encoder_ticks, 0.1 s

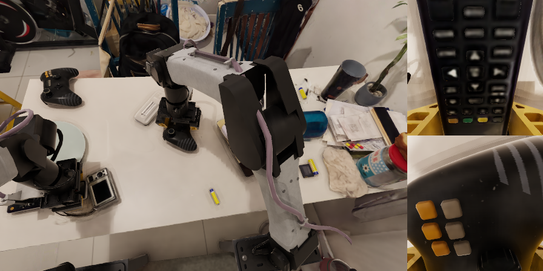R joints 28 132 104 -65 1 43, 376 -28 28, -5 -3 -100, -26 -97 4, 68. L joints 5 86 41 -46 0 -89, 211 249 25, -1 -1 -100, 100 8 -1, 47. Camera 56 -7 578, 44 -14 -88, -15 -98 8
2365,3548,3229,1303,2054,2539,68,2107,3022,2510,1524,2053,1032,47

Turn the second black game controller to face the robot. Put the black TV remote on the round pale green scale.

2362,3520,3254,1280,2052,2621,26,2109,2978,2555,1431,2053,1034,3
